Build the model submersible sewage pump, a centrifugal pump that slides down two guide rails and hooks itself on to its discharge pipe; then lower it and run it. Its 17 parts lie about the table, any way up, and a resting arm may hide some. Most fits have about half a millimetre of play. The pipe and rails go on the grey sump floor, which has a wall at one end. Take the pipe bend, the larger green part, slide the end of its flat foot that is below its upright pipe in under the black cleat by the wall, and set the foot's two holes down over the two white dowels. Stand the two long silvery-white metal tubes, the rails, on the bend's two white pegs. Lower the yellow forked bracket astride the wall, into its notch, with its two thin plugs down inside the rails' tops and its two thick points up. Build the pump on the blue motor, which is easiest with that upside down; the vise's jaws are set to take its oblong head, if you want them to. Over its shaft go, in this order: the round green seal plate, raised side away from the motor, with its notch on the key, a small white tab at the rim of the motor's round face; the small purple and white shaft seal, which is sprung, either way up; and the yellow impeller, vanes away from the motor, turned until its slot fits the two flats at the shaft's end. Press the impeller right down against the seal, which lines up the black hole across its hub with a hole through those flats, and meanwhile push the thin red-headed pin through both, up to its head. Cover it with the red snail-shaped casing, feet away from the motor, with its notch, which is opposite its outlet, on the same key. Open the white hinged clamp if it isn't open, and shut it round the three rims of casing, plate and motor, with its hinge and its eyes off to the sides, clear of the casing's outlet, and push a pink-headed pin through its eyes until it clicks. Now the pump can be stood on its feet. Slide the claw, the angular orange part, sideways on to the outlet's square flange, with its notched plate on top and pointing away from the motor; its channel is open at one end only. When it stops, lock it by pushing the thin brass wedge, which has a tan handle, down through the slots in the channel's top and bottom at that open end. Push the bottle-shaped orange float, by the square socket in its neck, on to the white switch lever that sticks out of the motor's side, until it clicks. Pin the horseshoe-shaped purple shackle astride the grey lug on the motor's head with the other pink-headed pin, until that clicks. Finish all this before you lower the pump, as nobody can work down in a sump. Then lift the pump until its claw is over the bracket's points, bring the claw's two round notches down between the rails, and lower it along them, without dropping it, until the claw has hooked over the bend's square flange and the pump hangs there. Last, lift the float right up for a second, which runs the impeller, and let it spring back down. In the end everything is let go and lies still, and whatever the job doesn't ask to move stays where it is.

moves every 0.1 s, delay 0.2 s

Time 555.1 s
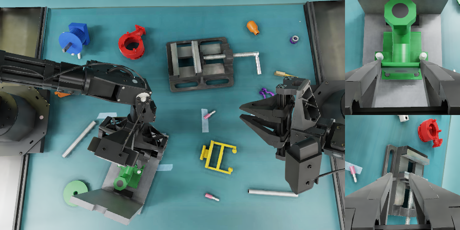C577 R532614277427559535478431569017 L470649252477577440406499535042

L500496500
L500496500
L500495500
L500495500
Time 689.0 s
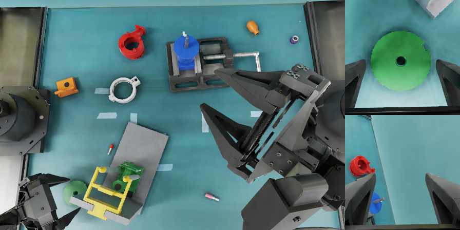C577 R510575276428527564523422558054 L430666233545587521544499410077

L502504501
hold
hold
hold
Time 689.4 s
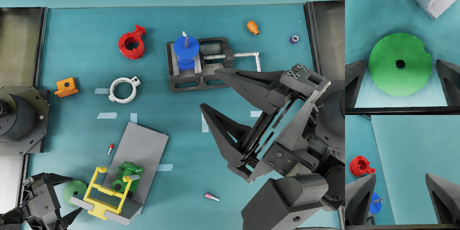C577 R510575276428527564523422558054 L431668233545587521544499410077

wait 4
L500500501500499500479
L500500501500499500479
L500500499500500500487
L500500499500500501489
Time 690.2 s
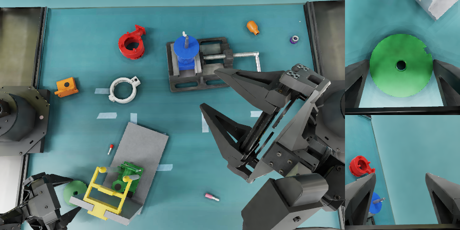C577 R510575276428527564523422558054 L431668233545586522544499410068

L500500499500500501489
L500500499500500500489
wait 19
R503498499496502502500 L500487499497500500490
R507495496492503504500 L500473499494500500490
R506497497486506507500 L502466499486500499490
R503498499482507509500 L502466499480500498490
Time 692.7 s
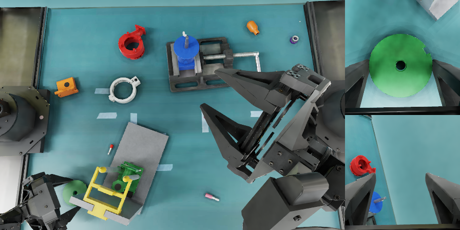C577 R511576276429528565524423559054 L431666234545587521545498411067

R501500502480508509506 L503469499477500497490
R499502504480508509506 L503470499477501496490
R499503505479509509507 L503471499477501495490
R498504507479510509500 L503470498477501495490
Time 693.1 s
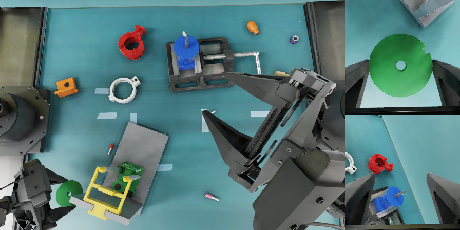C577 R512576274431534564536440571057 L431656234547588502546477414067

R498503506480509509505 L504470499477501494490
R498503505480509509500 L503470499477501493490
R497503505480509509505 L503469499477502492490
R497503505480509509500 L504468499478502491490
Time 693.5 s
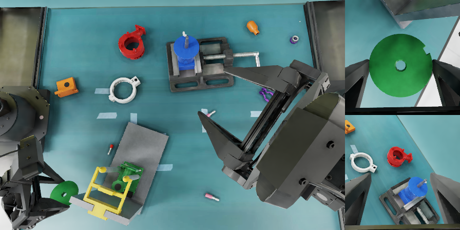C577 R512578276433542561549463579064 L433646234552583478544452424067

R497503506480508509505 L504471499479498495490
R498502505480508510500 L503475499481494498490
R498500506479508510505 L502479498482491503490
R499500506479509510500 L501481497483490506490
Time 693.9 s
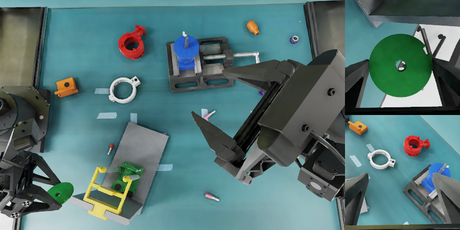C577 R511581277435550557560488579070 L434637235558570459542431441067

R499500506480509510505 L502482498483488508490
R499500506480508510500 L504481498482488508490
R498501505480508509500 L504479497482488508490
R498503506480508509500 L505476495481488507490
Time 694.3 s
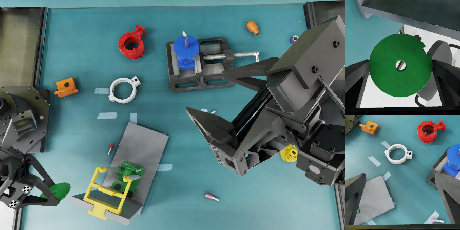C577 R510582278434556551568515572076 L434632236559567454555426463067

R499504506481508509500 L504475494481488507490
R499504506481508509500 L504475495481489507490
R499505505480508508500 L504475495481489507490
R499505505480508508500 L505475496481489507490
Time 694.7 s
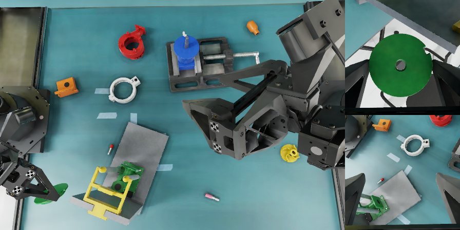C577 R510583279432559544571537560077 L435628236560564451567427485067

R499504505481508509500 L505474495481489507490
R499505505481507508500 L505474496481489507490
R498505505481507508500 L505475496480489507490
R498505506481508509500 L505474496480489507490
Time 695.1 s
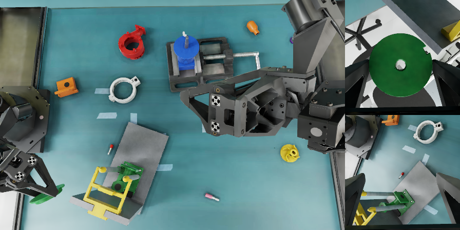C577 R509585280430561537571557540077 L435623236560560448575434511067

R493509507487506506500 L505473497480489507490
R489512508493503503500 L505473497480490507490
R491511507497501501500 L505474497480490508490
R495508505 L505474498480490508490
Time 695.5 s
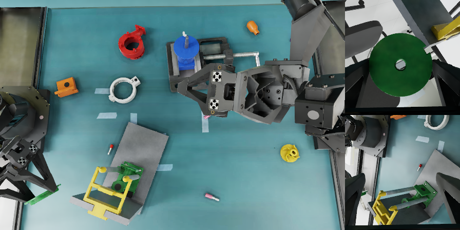C577 R507587281426561529567572519077 L436618237562555444578450538067

R498505503 L506473498479490508490
R499504503 L506473499479490507490
R499505503 L508469500480490502490
R500504502 L510464502481491496490
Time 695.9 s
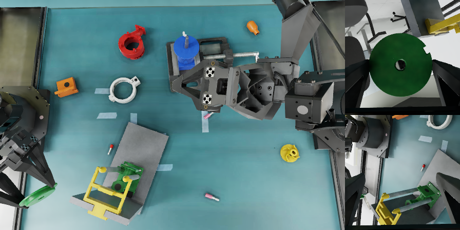C577 R506588282426561528566573517077 L437613238564549440576470557067

R500502501 L516460506483491489490
L521459511486489484490
L527464517489486484490
L529470520491485485490
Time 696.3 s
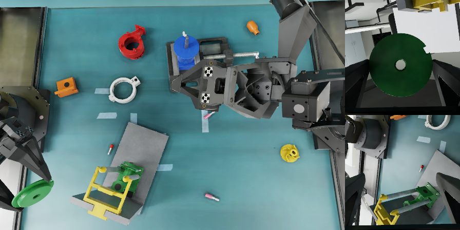C577 R506589282426561528567573517077 L441602240573533440568480571067

L522480515494489489490
L524488517496488491490
L529491519497486492490
L528492519498487493490
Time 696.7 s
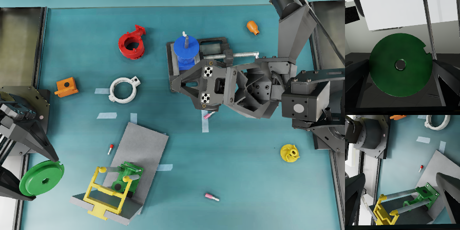C577 R506589283426561528567572517077 L449594246585515450552477582067

L529494521498486493490
L531494522499485492490
L530495522499486493490
L531495523500486493490
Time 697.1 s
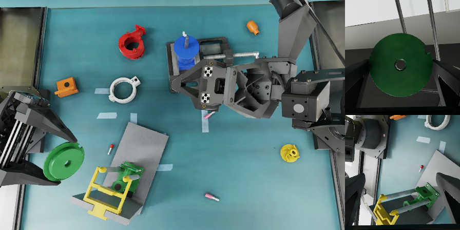C577 R506589283426561528567572517077 L458593254593508464537476590067

L533493524500486492490
L533491523500486491490
L533487523501486490490
L535486524502486489490
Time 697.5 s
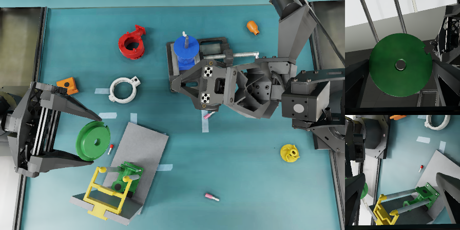C577 R506589283426561528567572517077 L469595262598503481519474595067

L534487524502486489490
L534487525502486488490
L534488524503487488490
L533488523503488488490
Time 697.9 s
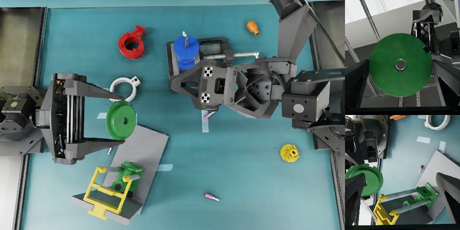C577 R506589283426561528567572517077 L480595271600495498501470596067

L531489521503489488490
L527490517502490489490
L522490514502492490490
L518489511502494491490
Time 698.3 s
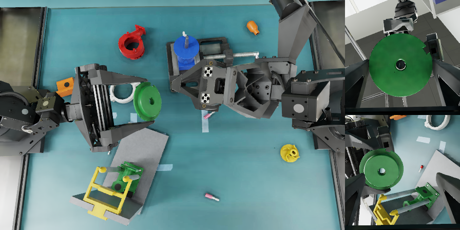C577 R506589283426561528567572517077 L490596279598485512484467593067

L514488508502495492490
L512487506501497494490
L511486503500498495490
L510486502500499495490
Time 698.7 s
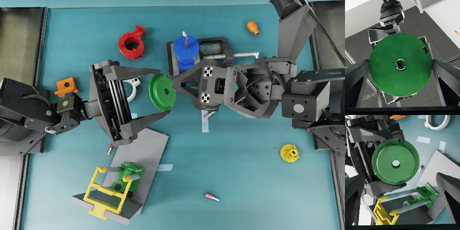C577 R506589283426561528567572517077 L496597283596479518476466591067

L510486501500499495490
L510486501500500495490
L510485502500500495490
L507486501501499496490
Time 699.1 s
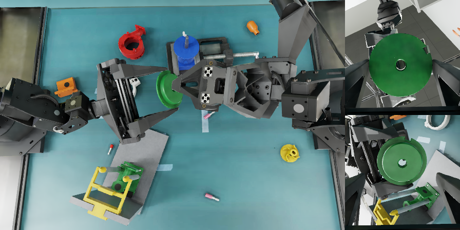C577 R506589283426561528567572517077 L499596284596478519474466590067

L505487500500499496490
L503488499500500497490
L502487498501500496490
L501487499501500496490
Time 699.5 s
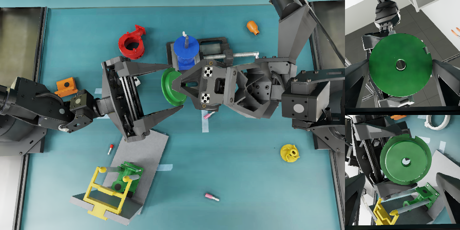C577 R506589283426561528567572517077 L500596285595477520473467590067

L501487499500500496490
L501489499500500497490
L500492499
L499494499
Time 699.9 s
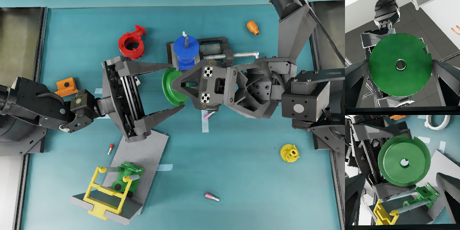C577 R506589283426561528567572517077 L501595285595476519473467590067

L499495500
L499496499
L500497499
hold
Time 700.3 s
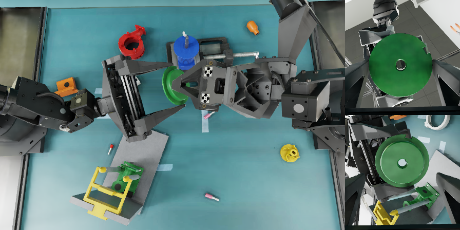C577 R506589283426561528567572517077 L501593285595475520473467590067

hold
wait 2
R495504503
R490508504
R491507506
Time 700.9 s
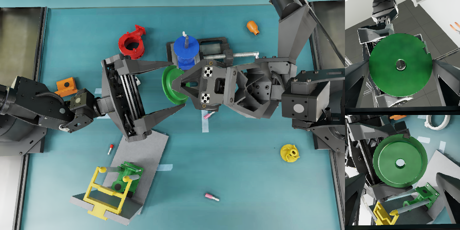C577 R505589282426561528567572517077 L501593285595474520472467590067

R491507506501500499500
R491506505
R493504504
R493501504
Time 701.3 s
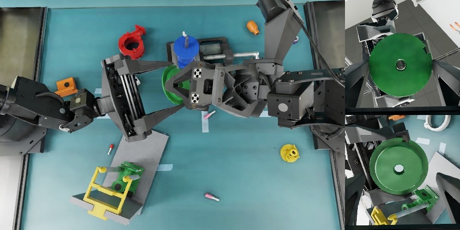C577 R503592284427562528568571518077 L501593285595474520472467590067

R493501504
R493500504
R493500504
R492501504
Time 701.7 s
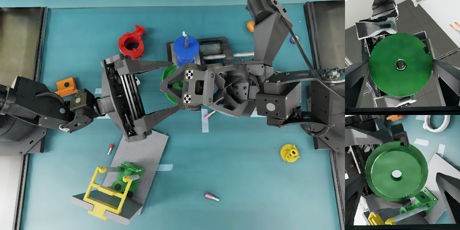C577 R501594284427562528568571518077 L501593285595474520472467590067

R493500504
R495498503
R497496503
R497496503
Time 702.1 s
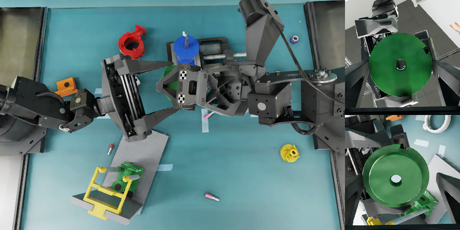C577 R499596285427563528568571518077 L501593285595474520472467590067

R497495503
R497495503
R498496502
R499497500500500501479
R500498500500500501479
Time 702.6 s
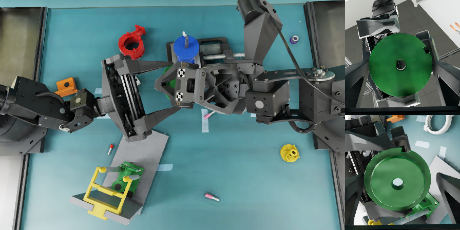C577 R498596286427562529568571518077 L501593285595474520472467590067

R500499500500500500488
R501500500500500500490
R501500500500500500490
R501500500500500500490
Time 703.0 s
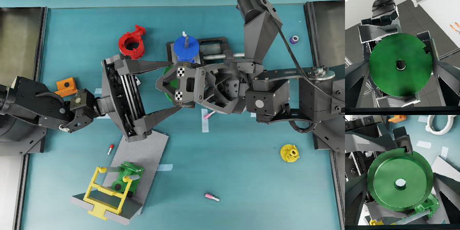C577 R498595286427562528567572518067 L501593285595474520472467590067

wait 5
L500500500500500500514
L500500500500500500511
L500500501500500500508
hold
hold
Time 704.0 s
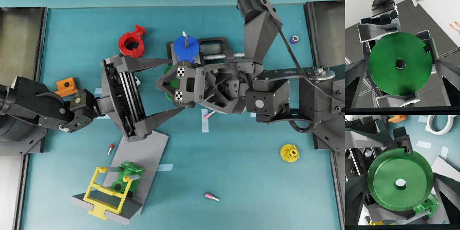C577 R498595286427562529567572518067 L501592285595474520472467590076

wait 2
L493503499
L487504498
L488505498
L488506497
L487507498
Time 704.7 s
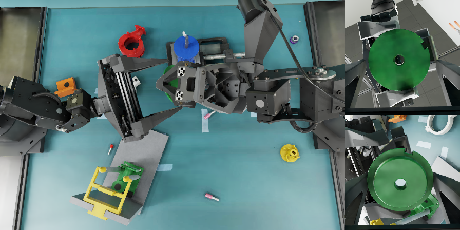C577 R498595286427562529567572518067 L499592285594474520472467590076

L487506498
L488506498
L490507497
L490507497
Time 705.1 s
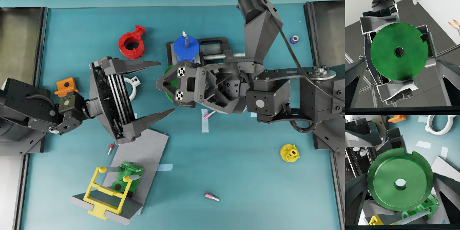C577 R498595286427562529567572518067 L496593284594473520472468591076

L490507498
L491506499
L494505499
L497505499
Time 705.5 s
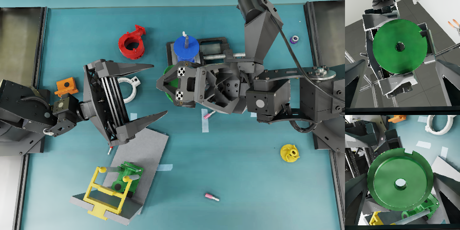C577 R498595286427562529567572518067 L493594283594473520472468591076

L498505499
L498505500
L498505499
L499504500
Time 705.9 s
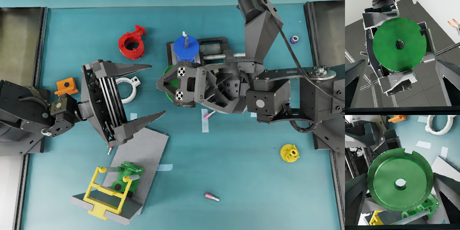C577 R498595286427562529567572518067 L492594283594473520472468591076

L499503500
L500502500
hold
hold
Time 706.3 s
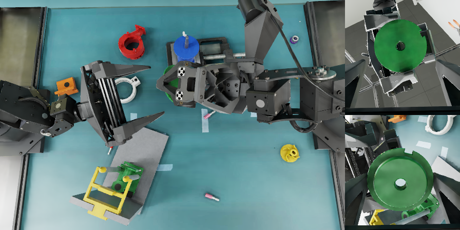C577 R498595286427562529567572518067 L491595283595474520472467590076

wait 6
R501489507500499497490
R502478514500499495490
R503484527500498490490
R504496536500498487490
R503503532499499488490
R502512531499499487490
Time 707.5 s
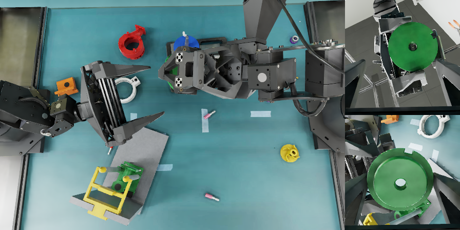C577 R500592291432568527574564522067 L491595283595474520472467590076

R503516531499497485490
R502515527500497487490
R502518530500498486490
R502522529500497485490
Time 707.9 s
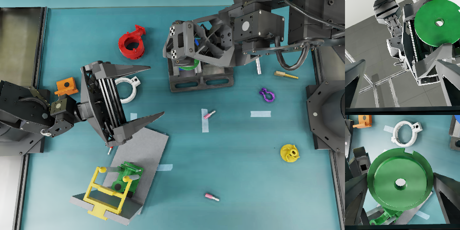C577 R502595301443578526582552525067 L491595283595474519472467590076

R501519525500498487490
R501522526499498486490
R501525527500497485490
R502523524500498487490
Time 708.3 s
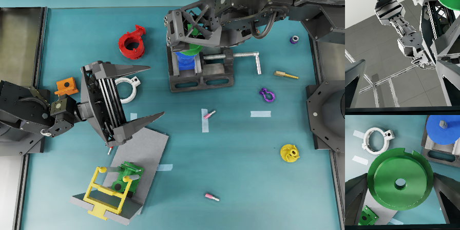C577 R504603312459588525590534528067 L491595283595474519472467590076

R502523524500498487490
R502525525500497485490
R501524522500498486490
R501522519500499489490
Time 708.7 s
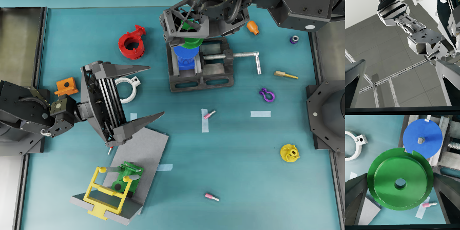C577 R505611319472593524593520531067 L491595283595474519472467590076

R500520515500499491490
R500519513500499492490
R500515512501499494490
R499508509501499497490
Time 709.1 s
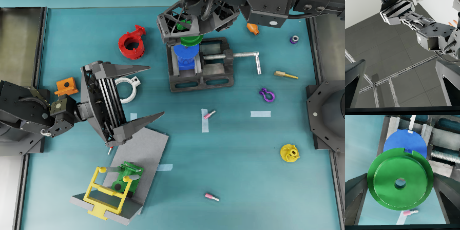C577 R506621326488596524594503535067 L491595283595474519472467590076

R498506506
R498507504
R498508503
R499510503
